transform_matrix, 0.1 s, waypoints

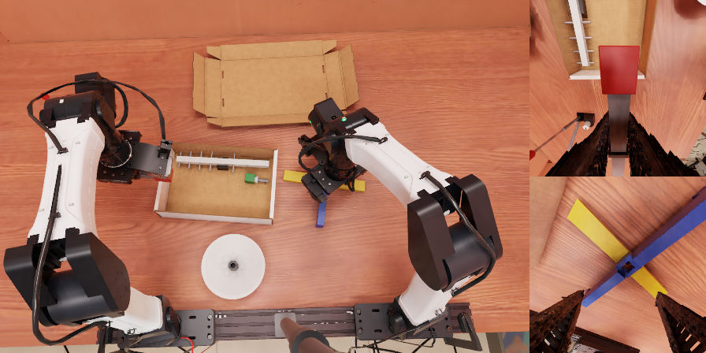R 297 -121 64, -7 2 -100, 57 -82 -5, 90. L 310 299 159, 0 -1 -100, -99 12 0, 20. Camera 38 30 885, 33 0 -95, -3 -100 -1
right matrix: 0.821 0.567 -0.067 0.297 0.569 -0.822 0.016 -0.121 -0.046 -0.051 -0.998 0.064; gripper: 0.090
left matrix: -0.116 -0.993 0.002 0.310 -0.993 0.116 -0.007 0.299 0.007 -0.003 -1.000 0.159; gripper: 0.020

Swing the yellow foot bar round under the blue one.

right matrix: 0.828 0.560 -0.006 0.308 0.560 -0.828 -0.012 -0.125 -0.011 0.007 -1.000 0.077; gripper: 0.091
left matrix: -0.106 -0.994 -0.015 0.307 -0.994 0.106 -0.024 0.300 0.026 0.012 -1.000 0.152; gripper: 0.007
